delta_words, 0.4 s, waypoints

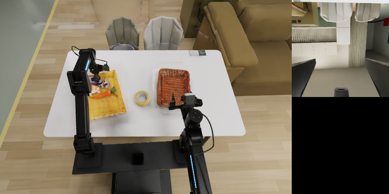R 195 723 401, -10 10 99, -99 -2 -10, 94. L -351 923 649, -1 100 1, -20 -1 98, 69. Camera 1052, 0 88 47, 100 0 0

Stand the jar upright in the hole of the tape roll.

L left 3 down 78 tipright 1 open 1
